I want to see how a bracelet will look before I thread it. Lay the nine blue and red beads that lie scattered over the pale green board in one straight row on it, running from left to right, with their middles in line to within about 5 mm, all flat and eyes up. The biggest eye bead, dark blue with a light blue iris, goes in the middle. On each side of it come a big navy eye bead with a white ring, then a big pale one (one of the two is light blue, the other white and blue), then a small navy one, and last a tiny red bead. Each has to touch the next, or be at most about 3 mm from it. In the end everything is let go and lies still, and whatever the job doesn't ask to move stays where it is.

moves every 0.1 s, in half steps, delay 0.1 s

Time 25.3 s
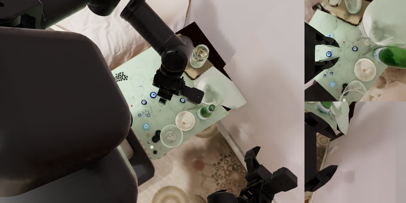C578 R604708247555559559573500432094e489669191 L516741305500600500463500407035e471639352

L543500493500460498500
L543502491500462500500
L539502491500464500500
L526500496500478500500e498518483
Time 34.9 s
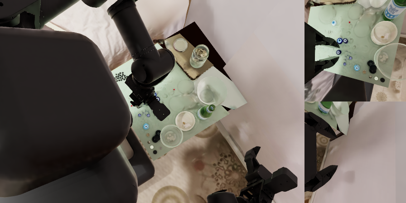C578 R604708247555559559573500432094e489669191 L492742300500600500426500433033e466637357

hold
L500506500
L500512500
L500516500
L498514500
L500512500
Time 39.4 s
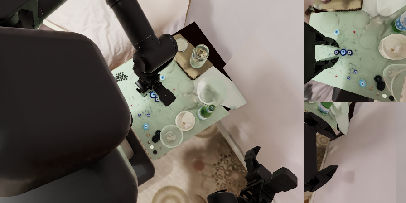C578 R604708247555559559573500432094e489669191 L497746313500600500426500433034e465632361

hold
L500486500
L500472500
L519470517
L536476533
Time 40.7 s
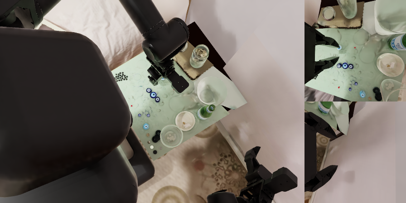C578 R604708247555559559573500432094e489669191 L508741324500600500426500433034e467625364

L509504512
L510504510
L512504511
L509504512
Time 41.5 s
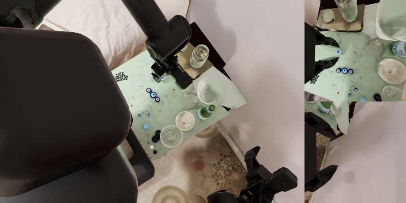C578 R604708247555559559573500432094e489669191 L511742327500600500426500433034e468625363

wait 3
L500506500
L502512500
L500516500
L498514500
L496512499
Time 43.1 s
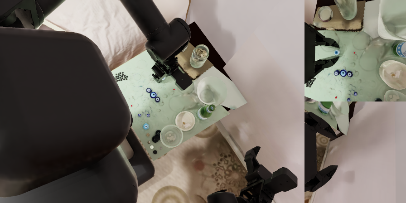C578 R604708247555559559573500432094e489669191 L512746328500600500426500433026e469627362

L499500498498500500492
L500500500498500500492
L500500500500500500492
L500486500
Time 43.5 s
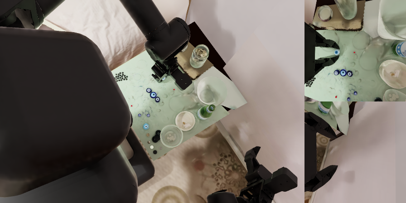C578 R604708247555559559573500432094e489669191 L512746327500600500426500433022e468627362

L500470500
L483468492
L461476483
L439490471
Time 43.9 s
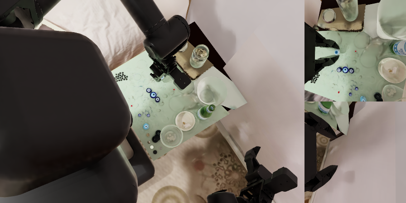C578 R604708247555559559573500432094e489669191 L509741327500600501426501433022e466625364

L438496467
L445498471
L456502477
L465506484e473520502
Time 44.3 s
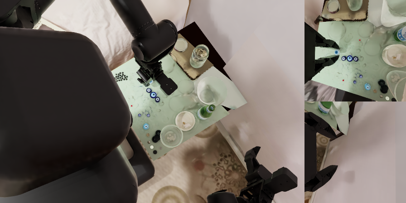C578 R604708247555559559573500432094e489669191 L497741321500600500426500433022e460628366

L469508485e477520501
L478506487
L489510493
L499514498
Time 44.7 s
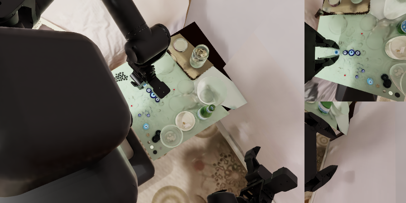C578 R604708247555559559573500432094e489669191 L492742319500600500426500433022e457631367

L500516500
L500516500
L500514500
L503510497
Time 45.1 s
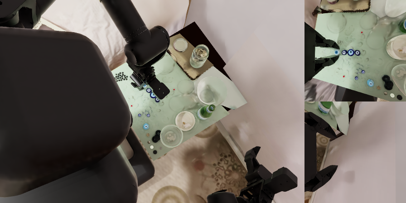C578 R604708247555559559573500432094e489669191 L492745319500600500426500433022e457632366

L506506493
L505504495
L502502499
L502500500
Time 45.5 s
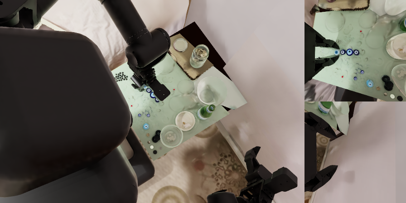C578 R604708247555559559573500432094e489669191 L492746318500600500426500433022e458633365

hold
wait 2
L502500500500500500515
L502500500500500500516
L502500500500500500512
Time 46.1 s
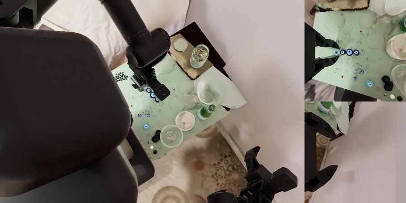C578 R604708247555559559573500432094e489669191 L493746318500600500426500433028e458633365

L502500500500500500505
hold
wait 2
L500486500
L500472500
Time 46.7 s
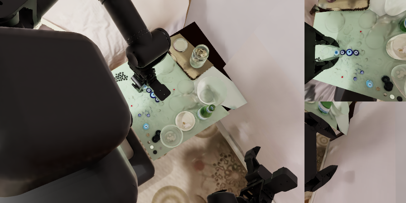C578 R604708247555559559573500432094e489669191 L493745318500600500426500433036e458633365

L502472472
L504480446
L501490424
L501496426
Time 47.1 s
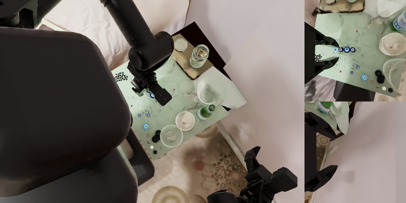C578 R604708247555559559573500432094e489669191 L493741311500600500426500433036e460634363

L499500434
L501500434
L500502430
L501502433e534514461
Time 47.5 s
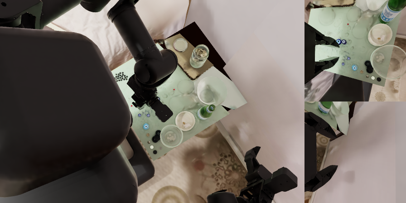C578 R604708247555559559573500432094e489669191 L494740297500600500426500433036e465640355

L498504436e534510461
L502504447
L499504452
L497504460
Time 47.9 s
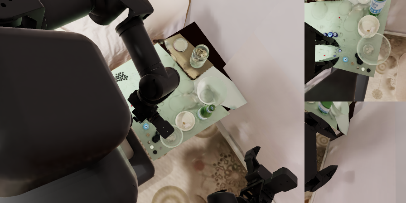C578 R604708247555559559573500432094e489669191 L495740284500600500426500433036e471643347

L497504477
L496506481
L498506481
L497506479
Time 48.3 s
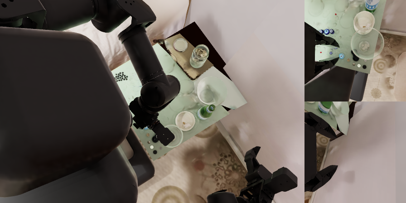C578 R604708247555559559573500432094e489669191 L495741278500600500426500433036e473645343

L497506485
L495504487
L495504487
L497506485
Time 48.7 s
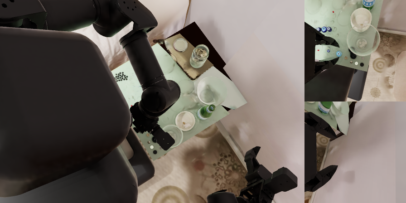C578 R604708247555559559573500432094e489669191 L495742275500600500426500433036e474646340

L497506487
L496502493
L496502499
hold
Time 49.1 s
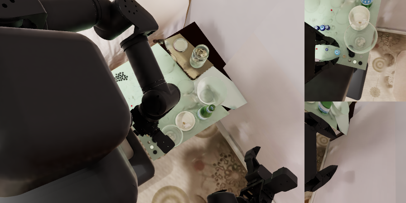C578 R604708247555559559573500432094e489669191 L495742273500600500426500433036e475647338

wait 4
L498506500
L498512500
L498516500
L498512500
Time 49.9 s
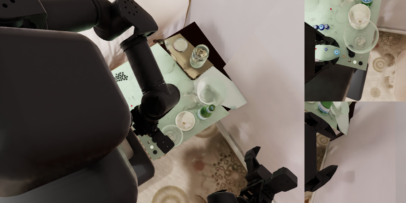C578 R604708247555559559573500432094e489669191 L495744273500600500426500433036e475647337

L498510500
L500510500
L500506502
L500502500
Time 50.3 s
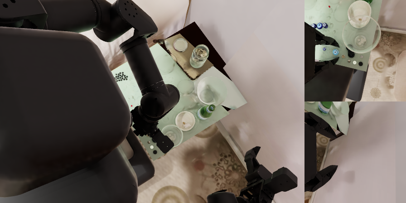C578 R604708247555559559573500432094e489669191 L495746273500600500426500433036e474648337

hold
hold
L500500500500500500480
L500500500500500500480
L500500500500500500485
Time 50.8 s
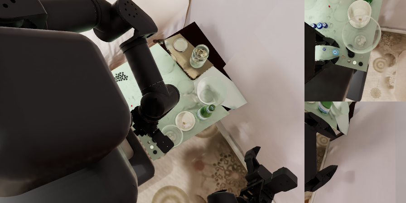C578 R604708247555559559573500432094e489669191 L495746273500600500426500433028e474648337

L500500500500500500493
L500500500500500500493
L500500500500500500493
L500486500
L500470500
L516470518
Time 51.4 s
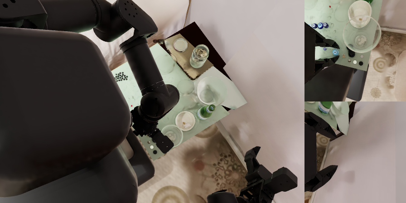C578 R604708247555559559573500432094e489669191 L494744273500600500426500433024e474647337

L532478538
L543486555
L546490558
L537494545
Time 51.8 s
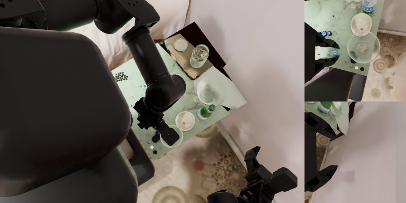C578 R604708247555559559573500432094e489669191 L500741280499600500426499433024e476643342

L538496548
L538498550
L537498552
L528502539
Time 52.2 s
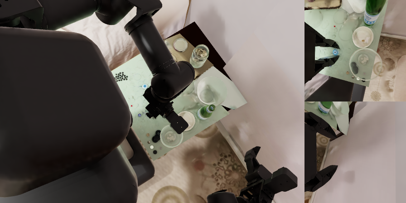C578 R604708247555559559573500432094e489669191 L507741289500600499426499433024e477639346

L523506534
L520506529
L515504522
L507510512
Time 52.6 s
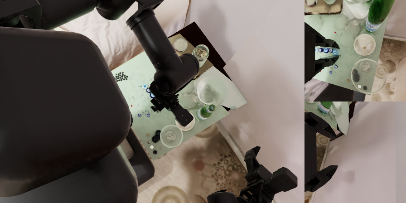C578 R604708247555559559573500432094e489669191 L511742295500600500426500433024e478636347

L503514507
L497514503
L498514500
L498512500
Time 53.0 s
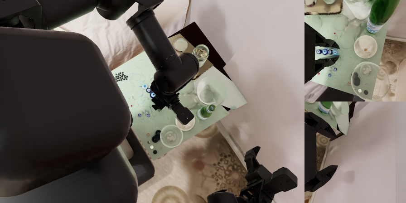C578 R604708247555559559573500432094e489669191 L512744297500600500426500433024e478636347

L495508503
L494504509
L494502507
hold
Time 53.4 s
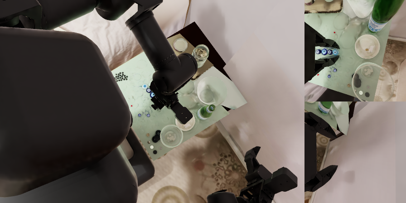C578 R604708247555559559573500432094e489669191 L511746298500600500426500433024e477637347

hold
hold
L500498500500500500514
L500500500500500500508
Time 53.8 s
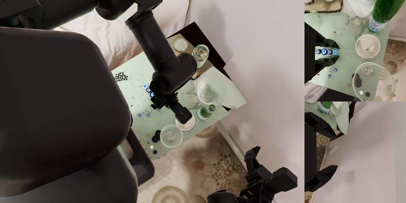C578 R604708247555559559573500432094e489669191 L511746297500600500426500433025e477637347

L500500500500500500505
hold
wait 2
L500486500
L500472500
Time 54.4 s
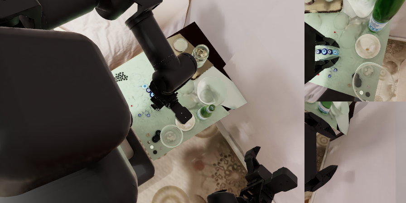C578 R604708247555559559573500432094e489669191 L511746297500600500426500433032e477637348

L489470485
L476476470
L462488458
L463496463
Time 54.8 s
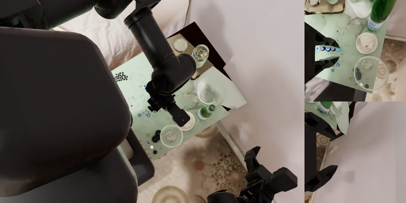C578 R604708247555559559573500432094e489669191 L507740294500600501426501433032e476637348

L468500468
L475500474
L487500485
L489502487e505496497
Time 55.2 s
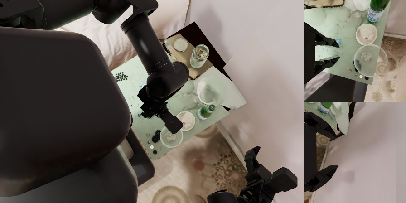C578 R604708247555559559573500432094e489669191 L502740289500600500426500433032e474640347

L489504487e505496497
L488504489
L491504488
L489506487
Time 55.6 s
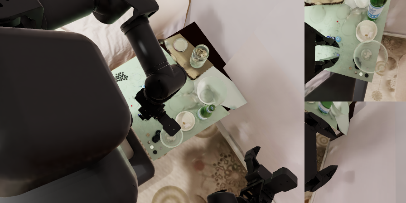C578 R604708247555559559573500432094e489669191 L500741287500600500426500433032e475640347

L487506487
L488504489
L494502490
L497502495
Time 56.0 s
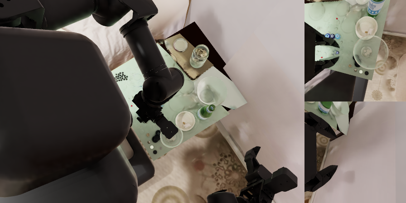C578 R604708247555559559573500432094e489669191 L498742285500600500426500433032e474642346

hold
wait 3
L500508500500500500494
L500512500500500500494
L498514500500500500495
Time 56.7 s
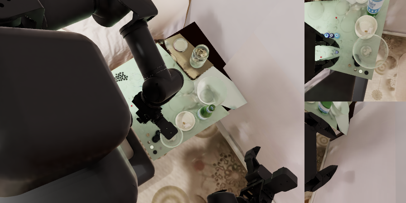C578 R604708247555559559573500432094e489669191 L498743284500600500426500433029e474642345

L498512500
L498514500
L500514500
L500510502
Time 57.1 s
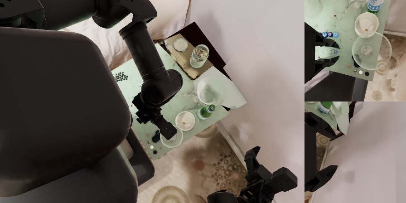C578 R604708247555559559573500432094e489669191 L498745284500600500426500433026e474643345

hold
hold
hold
hold
L500500500500500500481
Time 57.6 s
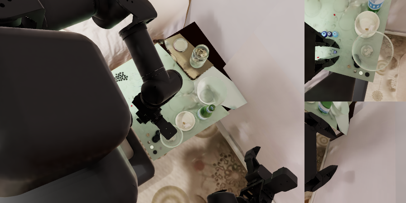C578 R604708247555559559573500432094e489669191 L498746284500600500426500433026e474643344

L500500500500500500481
L500500500500500500486
hold
L500500500500500500495
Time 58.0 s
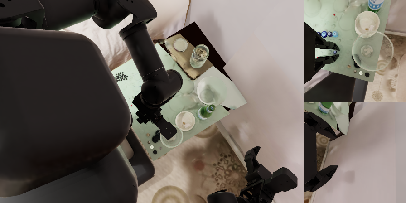C578 R604708247555559559573500432094e489669191 L498746284500600500426500433012e474643344

L500500500500500500495
L500484500
L500470500
L525470508
L545476519
L564486527
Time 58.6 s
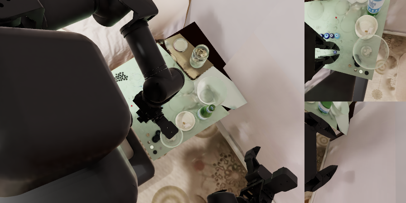C578 R604708247555559559573500432094e489669191 L499742285499600499426499433012e475641345

L567494530
L554496525
L543500520
L535504516
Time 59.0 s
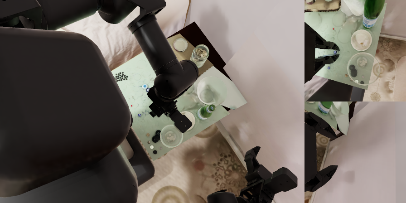C578 R604708247555559559573500432094e489669191 L510741290500600499426500433012e479637345

L531506515
L520504511
L509508506
L503514503
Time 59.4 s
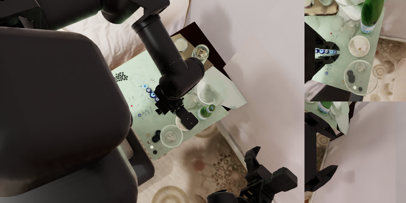C578 R604708247555559559573500432094e489669191 L515742292500600500426500433012e481635344

L500516502
L498514500
L498510500
L495506503
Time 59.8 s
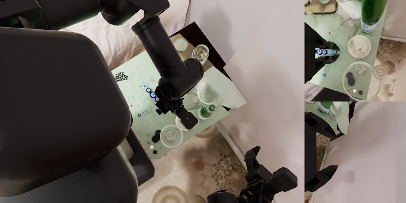C578 R604708247555559559573500432094e489669191 L516745293500600500426500433012e481636343

L492506506
L495504505
hold
hold
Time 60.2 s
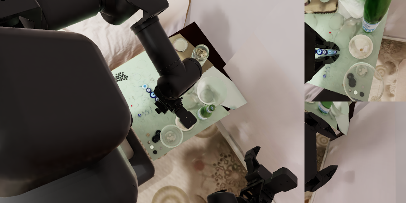C578 R604708247555559559573500432094e489669191 L515746294500600500426500433012e481636343

hold
L498498500500500500514
L498498500500500500514
L500500500500500500511
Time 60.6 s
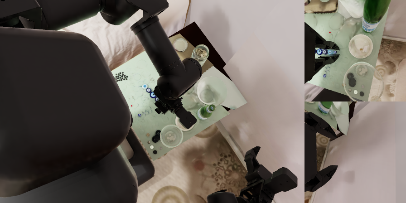C578 R604708247555559559573500432094e489669191 L515746293500600500426500433017e481636343

L500500500500500500505
hold
hold
hold
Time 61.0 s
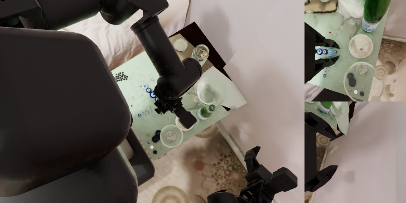C578 R604708247555559559573500432094e489669191 L515746293500600500426500433025e481636344

hold
L500486500
L500472500
L483470494
L461478491
L436488483
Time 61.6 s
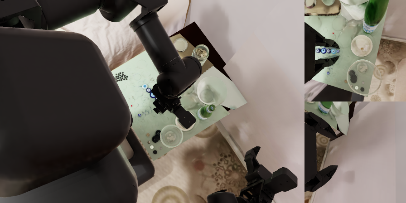C578 R604708247555559559573500432094e489669191 L512741293501600501426501433025e479636346

L428494481
L444496483
L452498485
L456500488
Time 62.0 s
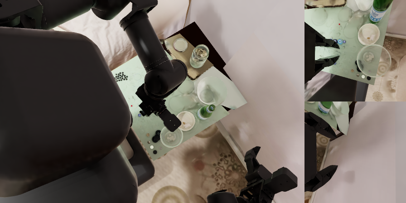C578 R604708247555559559573500432094e489669191 L500740290500600500426501433025e473639349

L454502487
L461502489
L477502493
L482504496
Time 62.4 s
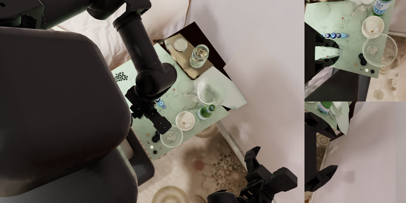C578 R604708247555559559573500432094e489669191 L492740288500600500426500433025e469641351

L482504496
L481504495
L482504496
L484504496
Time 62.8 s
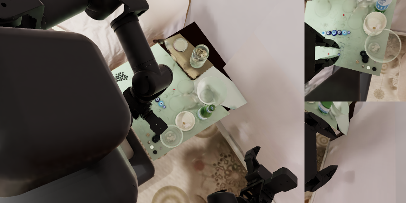C578 R604708247555559559573500432094e489669191 L489741288500600500426500433025e468642351

L484504496
L484504496
L488502497
L494502499
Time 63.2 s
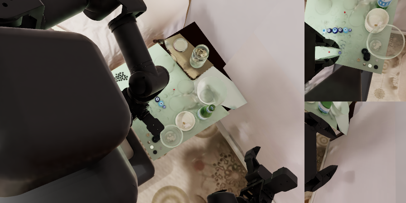C578 R604708247555559559573500432094e489669191 L487742287500600500426500433025e467643351

hold
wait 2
L500508500
L500514500
L498516501
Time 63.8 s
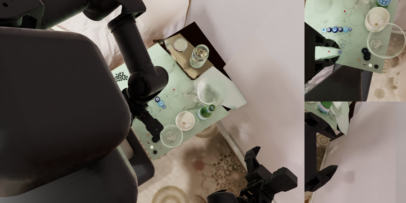C578 R604708247555559559573500432094e489669191 L486743287500600500426500433025e466644351

L500512500
L500512500
L500514500
L498510500
